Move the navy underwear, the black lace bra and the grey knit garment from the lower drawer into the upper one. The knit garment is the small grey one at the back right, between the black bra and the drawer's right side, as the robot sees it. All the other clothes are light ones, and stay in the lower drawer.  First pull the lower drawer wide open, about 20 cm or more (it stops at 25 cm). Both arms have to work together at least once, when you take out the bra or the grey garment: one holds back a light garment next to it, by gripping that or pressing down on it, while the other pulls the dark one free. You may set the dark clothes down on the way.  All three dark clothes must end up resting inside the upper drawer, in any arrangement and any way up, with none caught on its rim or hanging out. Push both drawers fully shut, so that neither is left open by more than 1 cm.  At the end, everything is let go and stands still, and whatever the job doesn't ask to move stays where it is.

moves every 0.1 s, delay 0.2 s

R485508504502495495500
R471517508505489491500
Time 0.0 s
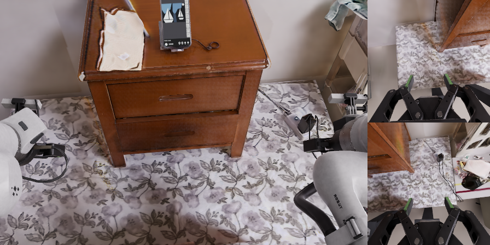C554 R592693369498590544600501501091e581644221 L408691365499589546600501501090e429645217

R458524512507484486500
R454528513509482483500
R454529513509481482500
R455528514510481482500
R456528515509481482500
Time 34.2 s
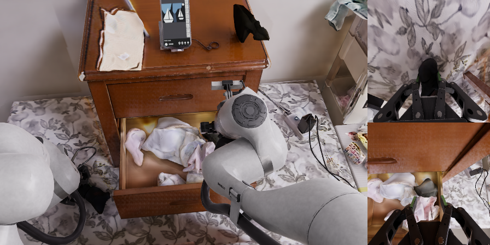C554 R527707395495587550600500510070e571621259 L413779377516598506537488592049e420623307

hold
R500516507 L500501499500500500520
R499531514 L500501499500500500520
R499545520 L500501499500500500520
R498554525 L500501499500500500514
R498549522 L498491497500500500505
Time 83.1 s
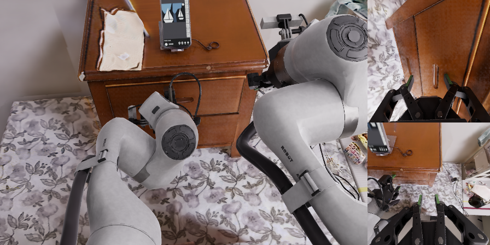C554 R547651388490584554599500517040e581629240 L489698408491565575493424565090e461631253

L503494514
L503494512
L503495509
L503495508
L503495508502502500500
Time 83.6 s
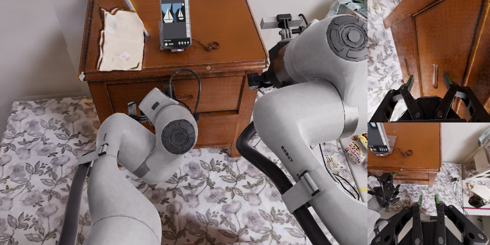C554 R547651388490584554599500517040e581629240 L489698410491566575493425565090e461630255

L503495508502502500500
L503496507
L502497506
L502497505
L501498505
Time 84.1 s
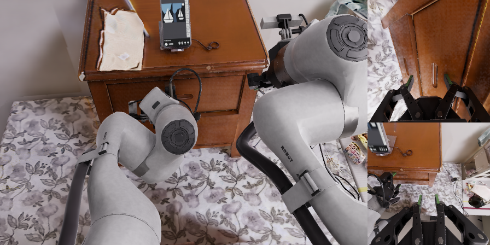C554 R547651388490584554599500517040e581629240 L490698410492565576494424564090e461630256

L500498505
L500498505
L500498505
L500498505
L500498505
L500498505
L500498505
L500498505
L506507496505500500500
L511516487510500500500
L500500500500500500500
L500500500
L498497503
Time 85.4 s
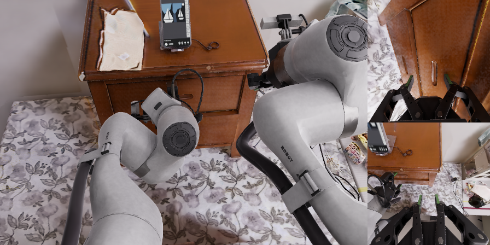C554 R547651388490584554599500517040e581629240 L491697411493564577494423563090e461630256

L498497503
L499497490
L501497480
L502497472
L500498472
L497501468
L493503468
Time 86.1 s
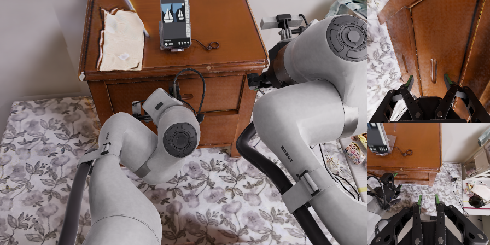C554 R547651388490584554599500517040e581629240 L494696409495563577495422563090e460630254

L492504467499497501500
L491504469499497500500
L491504471499497500500
L490504472499497500500
L491504473499497500500
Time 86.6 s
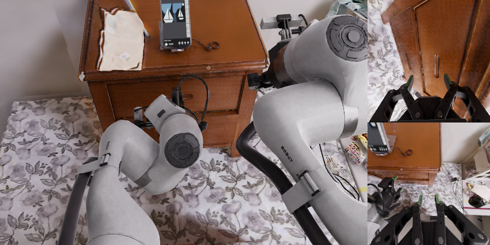C554 R547651387490584554599500517040e581629240 L495696403496563578496422563090e459631249

L491505473499496501500
L491504475498496501500
L490504478498496500500
L490503481498497500500
L490504483498497500500
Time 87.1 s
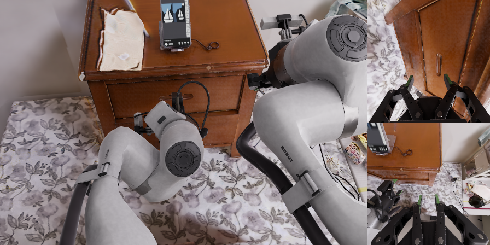C554 R547651387490584554599500517040e581629240 L495696400495562578496422562090e458633245

L490505484498497500500
L491505484498497500500
L493503486
L495501490
L497500494
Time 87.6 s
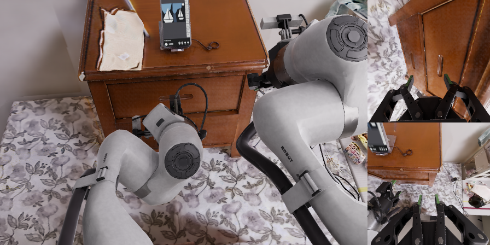C554 R547651387490584554599500517040e581629240 L493697397494564577494423563090e457633243

L498500499
hold
L501501502
L501501503
L501501503
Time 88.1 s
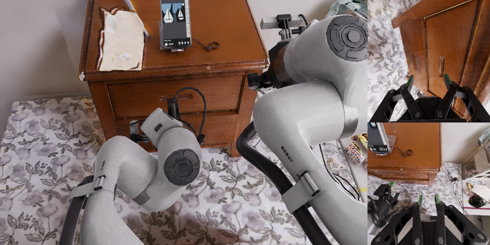C554 R547651387490584554599500517040e581629240 L492697395493563577494423563090e456635240

L501501503
L502501502
L502501502
L502501502
L502500502
L502499502
L502498502
L502498502
L502498502
L501499501
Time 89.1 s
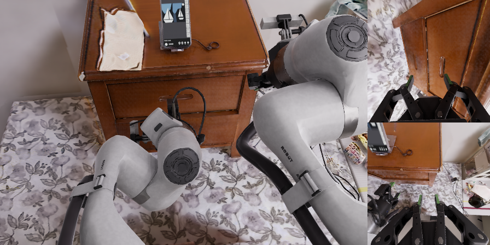C554 R547651387490584554599500517040e581629240 L492697395493564577494423564090e456634240

hold
hold
hold
hold
hold
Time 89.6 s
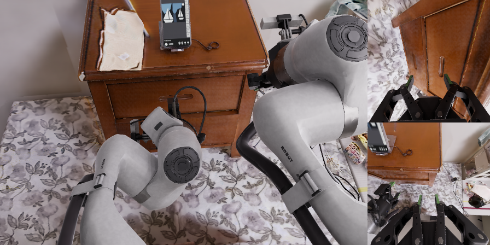C554 R547651387490584554599500517040e581629240 L492697395493564577494423563090e456634241

hold
hold
hold
hold
hold
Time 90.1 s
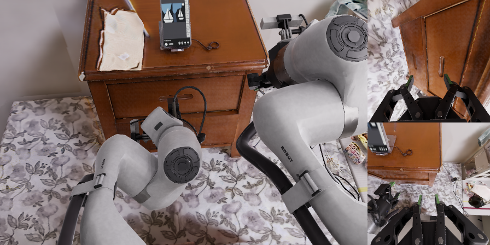C554 R547651387490584554599500517040e581629240 L492697395493564577494423564090e456634241

hold
hold
hold
hold
hold
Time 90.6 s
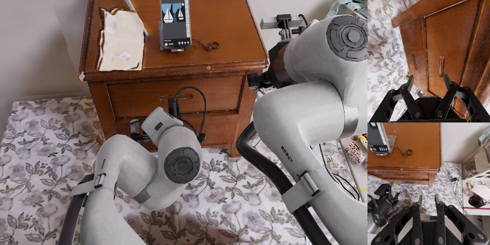C554 R547651387490584554599500517040e581629240 L492697395493564577494423564090e456634241

done
